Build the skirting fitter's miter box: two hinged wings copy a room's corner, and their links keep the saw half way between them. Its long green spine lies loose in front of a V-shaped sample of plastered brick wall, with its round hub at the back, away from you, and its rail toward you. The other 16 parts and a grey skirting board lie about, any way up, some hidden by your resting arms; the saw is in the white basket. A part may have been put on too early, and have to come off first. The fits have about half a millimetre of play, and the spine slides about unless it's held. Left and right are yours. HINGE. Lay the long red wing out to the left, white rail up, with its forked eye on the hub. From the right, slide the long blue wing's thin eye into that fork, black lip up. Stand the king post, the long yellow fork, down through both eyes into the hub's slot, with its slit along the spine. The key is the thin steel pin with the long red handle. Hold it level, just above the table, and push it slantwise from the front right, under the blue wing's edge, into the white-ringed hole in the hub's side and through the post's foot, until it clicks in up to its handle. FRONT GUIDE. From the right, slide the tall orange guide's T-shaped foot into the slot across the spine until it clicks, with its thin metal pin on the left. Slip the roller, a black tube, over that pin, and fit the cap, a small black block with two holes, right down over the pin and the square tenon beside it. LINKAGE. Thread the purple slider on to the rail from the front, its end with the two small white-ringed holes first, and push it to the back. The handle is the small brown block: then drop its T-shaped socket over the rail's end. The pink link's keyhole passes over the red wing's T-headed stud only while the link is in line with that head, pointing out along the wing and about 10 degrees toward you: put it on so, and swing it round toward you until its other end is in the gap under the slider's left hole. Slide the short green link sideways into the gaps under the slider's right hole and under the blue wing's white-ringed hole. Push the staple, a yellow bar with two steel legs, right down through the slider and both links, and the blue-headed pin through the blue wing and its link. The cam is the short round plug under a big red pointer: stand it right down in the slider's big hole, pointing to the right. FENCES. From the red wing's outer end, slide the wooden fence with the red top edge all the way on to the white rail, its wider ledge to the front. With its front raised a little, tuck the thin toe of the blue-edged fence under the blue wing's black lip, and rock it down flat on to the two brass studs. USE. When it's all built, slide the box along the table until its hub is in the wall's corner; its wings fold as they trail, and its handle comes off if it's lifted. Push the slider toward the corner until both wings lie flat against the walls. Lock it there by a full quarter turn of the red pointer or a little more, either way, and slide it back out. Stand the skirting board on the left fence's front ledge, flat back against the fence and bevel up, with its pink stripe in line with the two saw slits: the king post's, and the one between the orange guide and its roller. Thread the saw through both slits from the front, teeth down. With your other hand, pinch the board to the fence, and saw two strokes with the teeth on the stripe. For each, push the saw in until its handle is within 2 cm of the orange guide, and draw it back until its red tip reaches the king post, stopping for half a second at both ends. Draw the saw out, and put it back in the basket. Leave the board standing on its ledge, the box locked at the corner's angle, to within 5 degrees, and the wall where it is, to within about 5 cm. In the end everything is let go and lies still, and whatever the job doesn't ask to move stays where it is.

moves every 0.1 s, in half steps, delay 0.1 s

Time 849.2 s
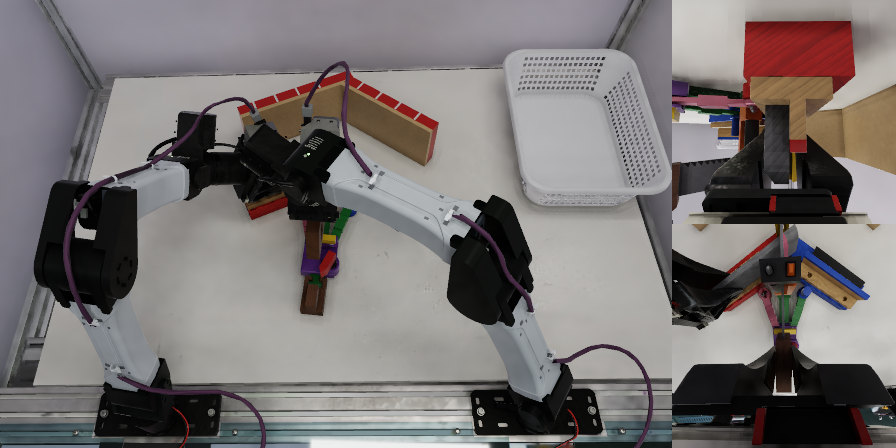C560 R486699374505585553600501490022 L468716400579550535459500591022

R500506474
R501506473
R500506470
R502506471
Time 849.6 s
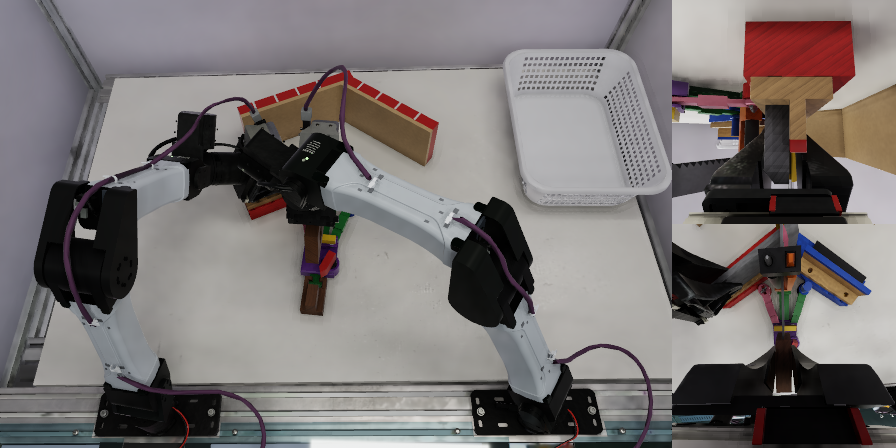C560 R486699371505585553599501490022 L468716400579550535459500591022

R501506476
R500506477
R502506478
R502506478
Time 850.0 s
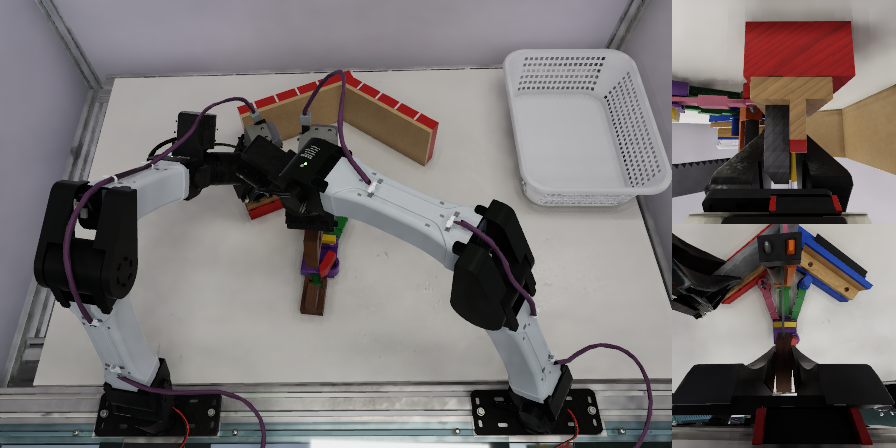C560 R486699369505585552599501490022 L468716400579550535459500591022

R502508478
R500506480
R502506484
R501508486
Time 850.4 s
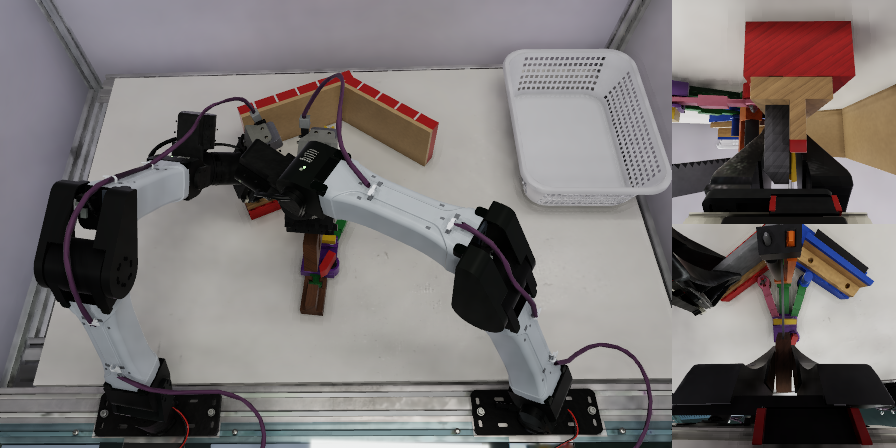C560 R486699368505585552599501490022 L468716400579550535459500591022

R503508487
R503506487
R503506487
R503508487
R501506488
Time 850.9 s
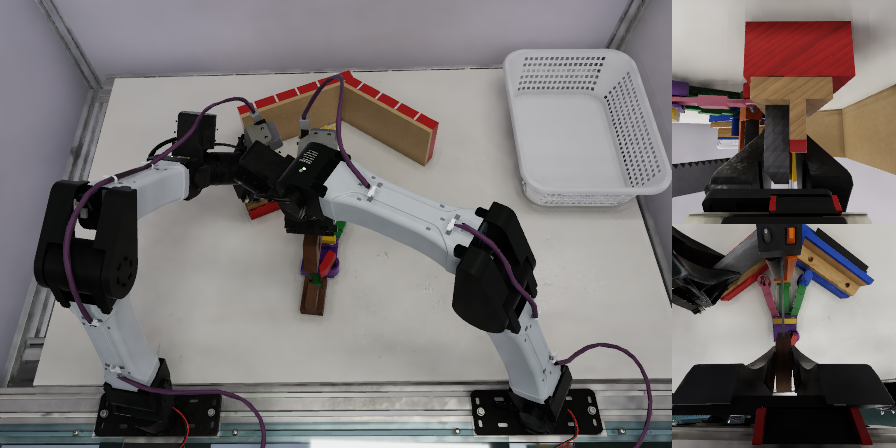C560 R486699368505585552599501490022 L468716400579550535459500591022

R501506496
R502504501
R500504503
R500504503
R500504503
R500502503
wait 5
R502504501498500499490
R503504500496500499490
R503504500
hold
R500502500
R500502500494500501490
hold
R496502499
R497502500
